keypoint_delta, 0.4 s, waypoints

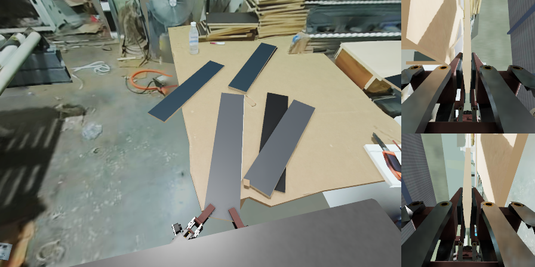R 103 621 175, -38 0 92, 1 100 1, 10. L 31 621 186, 66 -1 75, 0 -100 -1, 10. Base. Head -12 52. Camera 696, 0 78 62, 100 0 0

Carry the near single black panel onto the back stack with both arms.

R500500500500510500500490500 L500500500500510501500490501 B513498478 E501500
